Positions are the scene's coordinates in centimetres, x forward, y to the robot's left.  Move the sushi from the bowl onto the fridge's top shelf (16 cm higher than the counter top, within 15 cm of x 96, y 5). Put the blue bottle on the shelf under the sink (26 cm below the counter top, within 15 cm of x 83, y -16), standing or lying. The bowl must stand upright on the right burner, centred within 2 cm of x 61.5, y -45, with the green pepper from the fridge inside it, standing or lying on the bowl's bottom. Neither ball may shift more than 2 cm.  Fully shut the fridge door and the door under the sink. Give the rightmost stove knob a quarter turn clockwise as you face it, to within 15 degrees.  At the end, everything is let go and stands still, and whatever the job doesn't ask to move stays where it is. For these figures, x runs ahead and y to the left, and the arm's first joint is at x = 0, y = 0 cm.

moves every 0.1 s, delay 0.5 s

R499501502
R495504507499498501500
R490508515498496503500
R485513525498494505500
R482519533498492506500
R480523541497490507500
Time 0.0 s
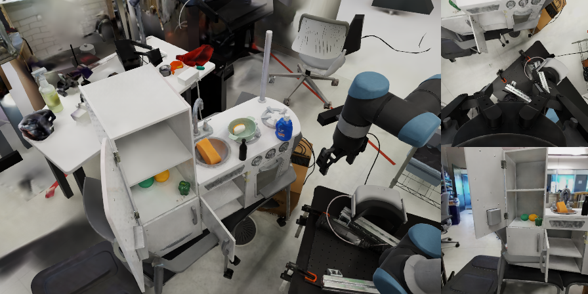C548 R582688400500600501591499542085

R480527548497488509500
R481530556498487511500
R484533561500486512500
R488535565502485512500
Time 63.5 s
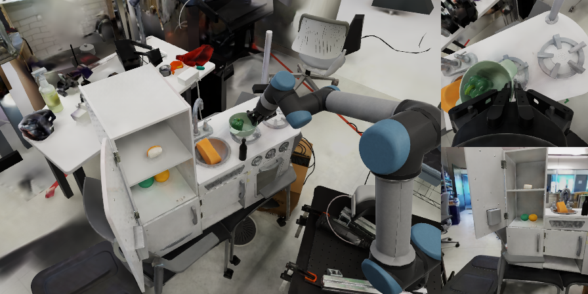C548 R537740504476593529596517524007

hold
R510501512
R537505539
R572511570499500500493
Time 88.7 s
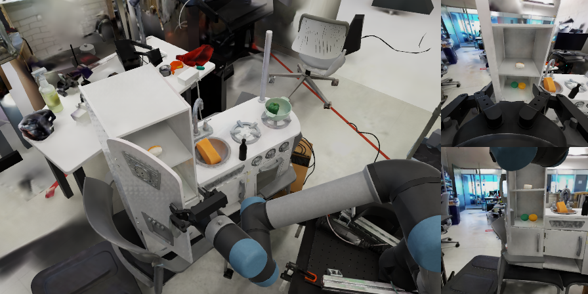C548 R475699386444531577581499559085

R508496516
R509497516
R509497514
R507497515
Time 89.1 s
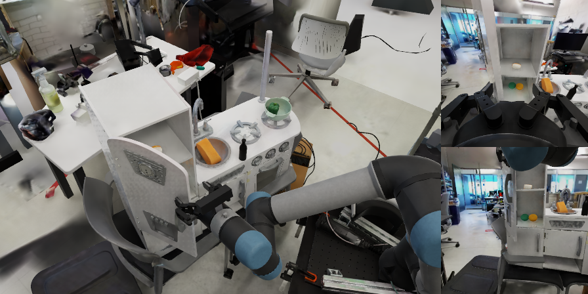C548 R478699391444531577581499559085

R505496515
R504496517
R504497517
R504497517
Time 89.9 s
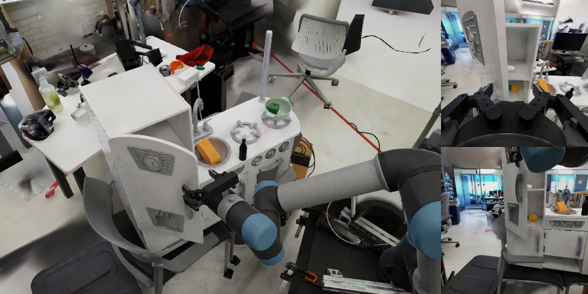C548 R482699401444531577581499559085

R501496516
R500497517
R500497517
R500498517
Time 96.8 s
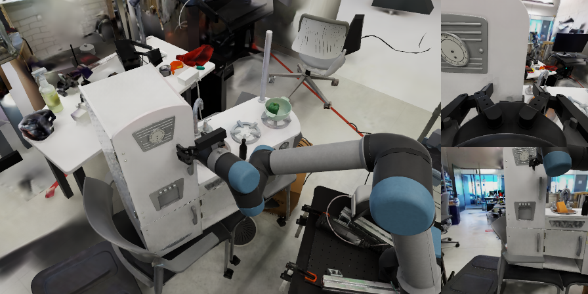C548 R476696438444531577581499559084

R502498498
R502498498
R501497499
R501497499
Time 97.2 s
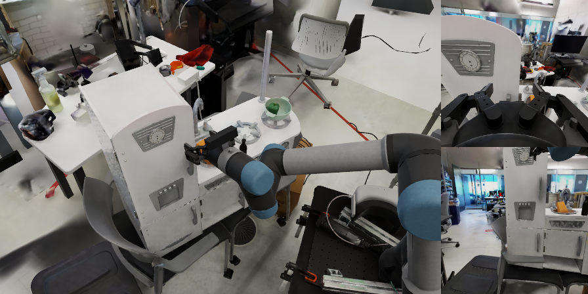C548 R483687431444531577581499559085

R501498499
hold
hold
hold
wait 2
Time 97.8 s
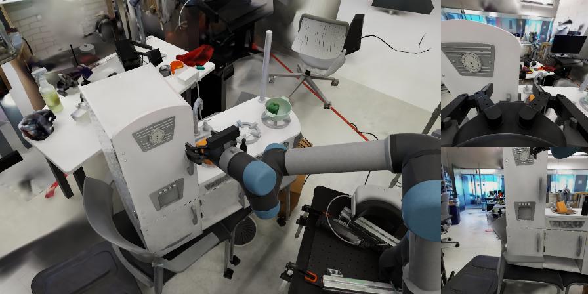C548 R483686430444531577581500559085

hold
hold
hold
hold
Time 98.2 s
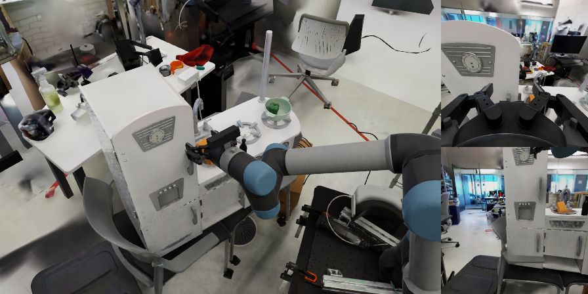C548 R484686430444531577581500559085

hold
hold
hold
hold
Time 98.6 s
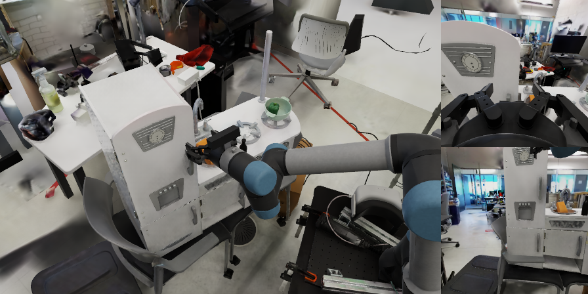C548 R484686430444531577581500559085

hold
hold
hold
hold
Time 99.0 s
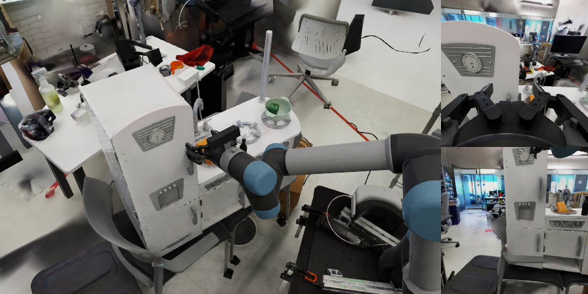C548 R484686430444531577581500559085

done
